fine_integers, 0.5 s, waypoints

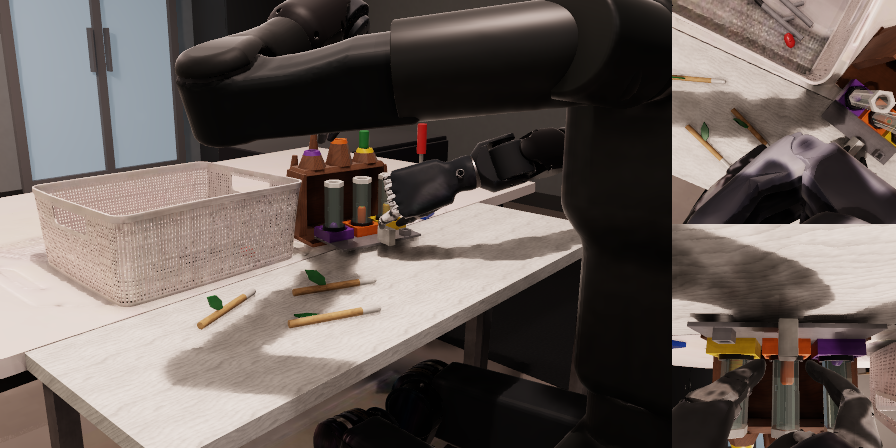R 450 -63 47, 77 -15 -61, 18 98 -1, 29, tips 7 94 170, 8 145 179, -12 101 122, -23 102 122, -37 101 124. L 455 81 208, 13 10 -99, 45 -89 -3, 27, tips 29 109 163, 31 160 167, 30 111 106, 50 114 101, 65 118 97. Camera -250 746 357, 69 -67 -28, -70 -72 0
45039,-6305,4713,2021,22252,-1112,2905,675,9361,17047,799,14495,17946,-1225,10136,12205,-2310,10191,12153,-3698,10141,12359,45501,8110,20848,-29832,-6978,-2372,2662,2905,10886,16273,3078,15982,16747,3011,11124,10635,4955,11391,10104,6528,11764,9680

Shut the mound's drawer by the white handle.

45505,-5958,2940,2047,22372,-1058,3506,679,9407,17033,803,14424,17936,-1225,10136,12205,-2310,10191,12153,-3697,10141,12359,42741,17744,25301,-30398,-8316,529,3410,2903,10946,16259,3077,15908,16733,3011,11124,10634,4955,11391,10104,6528,11764,9679
